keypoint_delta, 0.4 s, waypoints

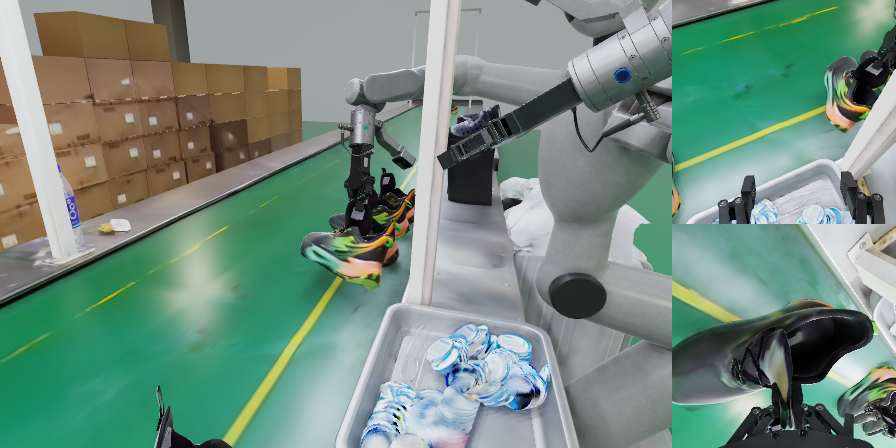R 49 269 855, -7 89 -45, 50 -36 -78, 8. L 156 86 490, -63 57 53, 65 0 76, 70. Camera 463, 0 34 94, 100 0 0

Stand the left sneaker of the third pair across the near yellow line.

R494493502517503507520513527
